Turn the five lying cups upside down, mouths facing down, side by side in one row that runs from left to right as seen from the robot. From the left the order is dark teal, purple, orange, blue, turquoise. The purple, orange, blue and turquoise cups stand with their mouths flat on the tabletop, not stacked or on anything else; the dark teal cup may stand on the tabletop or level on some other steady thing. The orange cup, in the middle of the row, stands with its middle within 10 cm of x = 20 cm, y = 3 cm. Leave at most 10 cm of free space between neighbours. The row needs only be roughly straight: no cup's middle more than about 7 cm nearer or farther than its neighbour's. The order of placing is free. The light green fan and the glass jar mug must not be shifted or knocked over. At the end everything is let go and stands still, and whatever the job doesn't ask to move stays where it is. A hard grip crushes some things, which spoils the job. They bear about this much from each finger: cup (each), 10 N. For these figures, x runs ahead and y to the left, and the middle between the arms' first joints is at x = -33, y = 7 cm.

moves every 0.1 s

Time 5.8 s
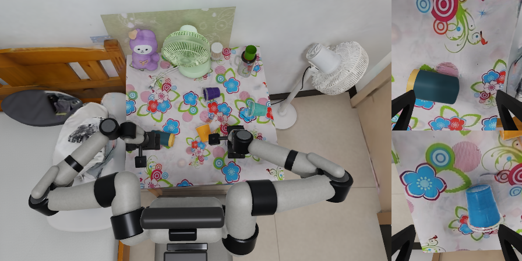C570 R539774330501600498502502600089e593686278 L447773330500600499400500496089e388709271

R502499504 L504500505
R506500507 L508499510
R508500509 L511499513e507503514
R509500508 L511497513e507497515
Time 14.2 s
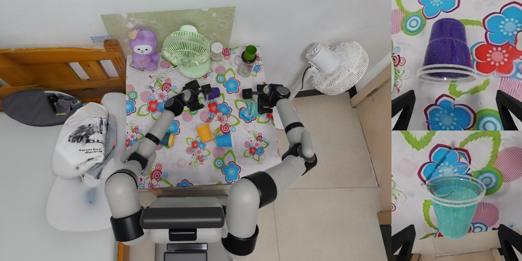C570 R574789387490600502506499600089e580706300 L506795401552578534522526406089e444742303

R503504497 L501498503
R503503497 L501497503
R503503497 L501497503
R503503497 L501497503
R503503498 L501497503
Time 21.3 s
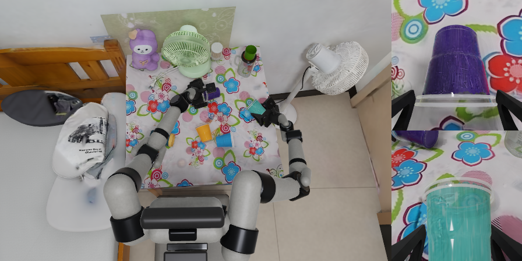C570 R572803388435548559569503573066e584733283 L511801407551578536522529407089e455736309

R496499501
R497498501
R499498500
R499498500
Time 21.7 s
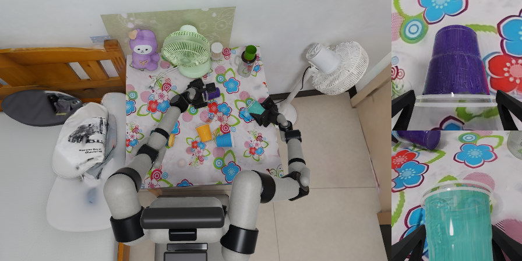C570 R571803388435548559568503573066e583734283 L511801407551578536522529407089e455736309

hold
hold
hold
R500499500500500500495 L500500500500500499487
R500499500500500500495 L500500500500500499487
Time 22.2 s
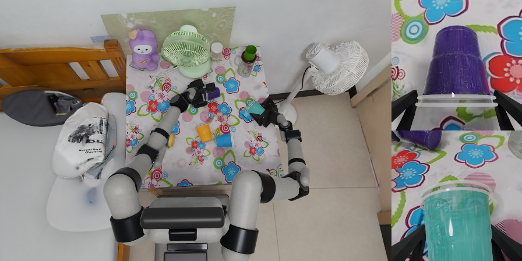C570 R571803387434548558568503573064e584734283 L511801407552578536522529407080e455736309

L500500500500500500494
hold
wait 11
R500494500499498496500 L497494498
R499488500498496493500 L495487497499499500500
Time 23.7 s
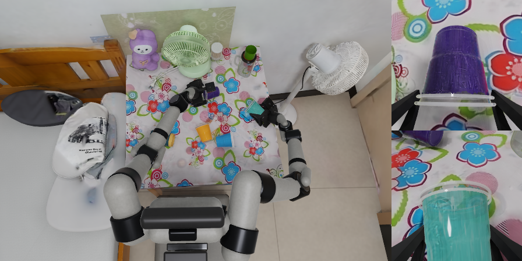C570 R570802387434550556566503575063e585732283 L510799408551578537523530407077e453737308

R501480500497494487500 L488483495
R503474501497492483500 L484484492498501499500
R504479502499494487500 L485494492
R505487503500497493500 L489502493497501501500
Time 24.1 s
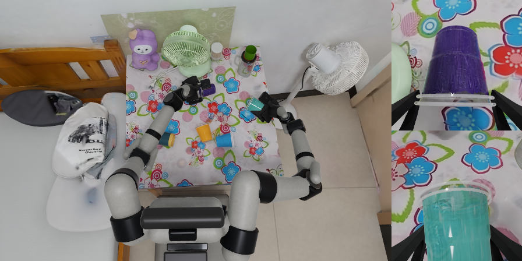C570 R570794388439562550560494580063e589723283 L504793407551578537523529407077e446739307

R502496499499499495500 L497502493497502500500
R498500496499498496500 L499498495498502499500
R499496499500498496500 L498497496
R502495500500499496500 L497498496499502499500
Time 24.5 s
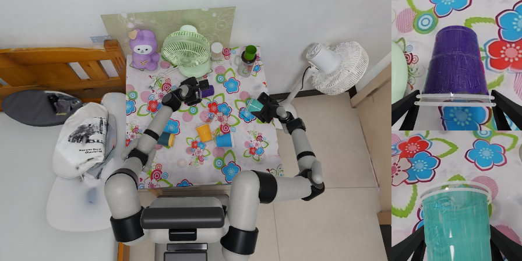C570 R570794386441565547558493581063e590721282 L503792405551578535521528406077e444739306

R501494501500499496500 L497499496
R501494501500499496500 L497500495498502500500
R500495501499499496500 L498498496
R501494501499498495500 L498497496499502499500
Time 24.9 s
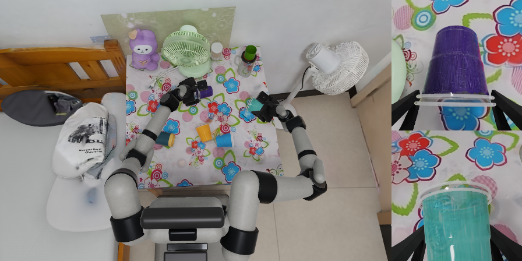C570 R570793386443569545556492582063e591719282 L501792405552579533520527406077e443739306

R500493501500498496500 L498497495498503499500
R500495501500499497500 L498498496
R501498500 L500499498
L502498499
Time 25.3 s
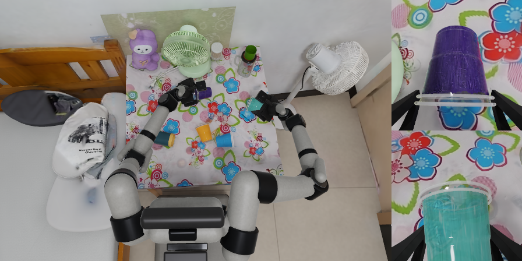C570 R570791386444570544555491583063e592717283 L500793404552579531519525405077e442739305

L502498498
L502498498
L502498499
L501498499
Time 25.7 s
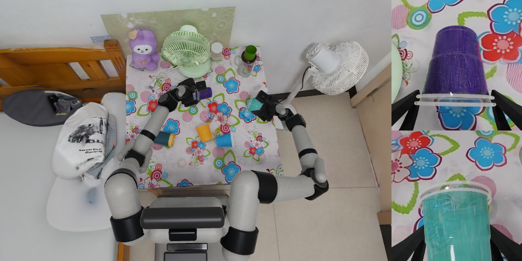C570 R570791386445571545555491583063e592717282 L500793403553579531518525405077e442739305

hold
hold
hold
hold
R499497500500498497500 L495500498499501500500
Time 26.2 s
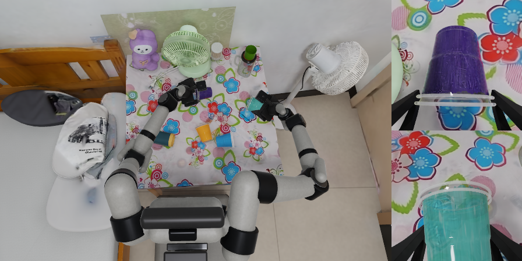C570 R570791386445571544554490583063e592717283 L500792403553579530518524405077e441739305

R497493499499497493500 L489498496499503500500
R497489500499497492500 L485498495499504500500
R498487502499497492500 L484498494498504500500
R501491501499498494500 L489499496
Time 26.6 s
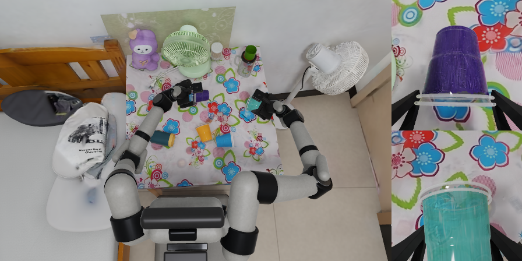C570 R569788386452577541550486586063e593712283 L496792400555580525512522403077e437739304

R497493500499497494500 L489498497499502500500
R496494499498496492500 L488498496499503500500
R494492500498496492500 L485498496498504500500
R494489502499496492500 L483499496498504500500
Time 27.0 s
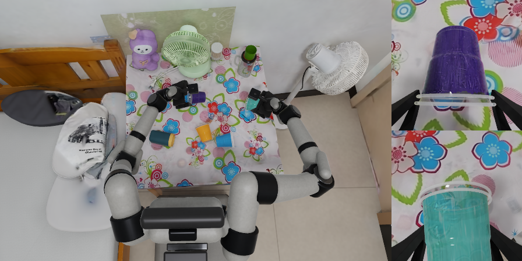C570 R567785386459583537544482588063e592709284 L492791398557580520507519402077e433738303

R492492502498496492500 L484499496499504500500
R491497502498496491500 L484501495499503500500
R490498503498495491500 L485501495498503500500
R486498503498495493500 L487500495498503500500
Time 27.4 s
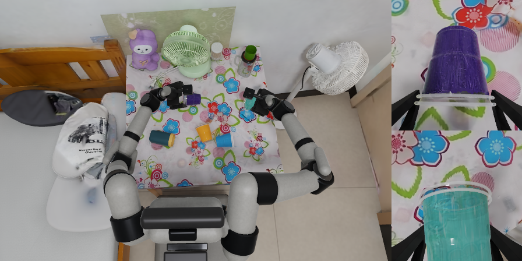C570 R566784386470589533537479591063e591707286 L486791396558580515502517401077e429737302

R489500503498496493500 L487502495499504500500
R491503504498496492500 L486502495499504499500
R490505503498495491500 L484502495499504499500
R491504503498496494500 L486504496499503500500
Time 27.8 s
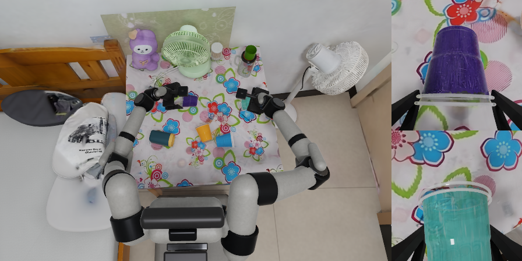C570 R562785387479593531528476593063e589707290 L482791394560580511496517401077e427736301

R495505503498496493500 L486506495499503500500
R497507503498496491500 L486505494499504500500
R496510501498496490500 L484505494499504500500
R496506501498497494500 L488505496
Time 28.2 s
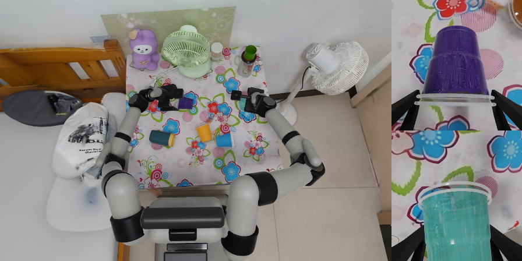C570 R560788388489595528519474595063e586708293 L477792391560580507490516402077e424736301

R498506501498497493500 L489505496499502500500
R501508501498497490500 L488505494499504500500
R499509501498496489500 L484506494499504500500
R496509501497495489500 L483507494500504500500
